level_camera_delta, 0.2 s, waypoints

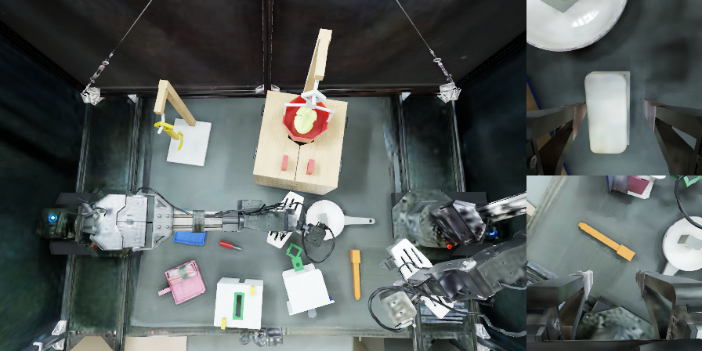R 282 669 -113, -22 97 -14, -53 1 85, 42. L 53 856 21, 14 99 5, -42 10 -90, 56. Camera 881, -2 98 17, 100 2 0

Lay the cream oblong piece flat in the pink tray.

R500500500500500500499 L503495502500500498501
